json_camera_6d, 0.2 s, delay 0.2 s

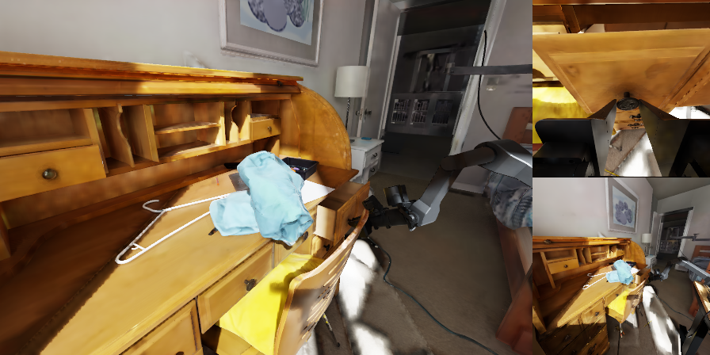R 333 170 884, -63 24 73, 69 -25 68, 29. Camera 534, -1 -94 -35
{"arm": {"position": [0.333, 0.170, 0.884], "rotation": [-0.350, -0.937, 0.006, 0.690, -0.253, 0.678], "gripper": 0.029}}

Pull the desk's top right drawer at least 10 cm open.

{"arm": {"position": [0.344, 0.171, 0.876], "rotation": [-0.349, -0.937, 0.000, 0.684, -0.255, 0.684], "gripper": 0.021}}
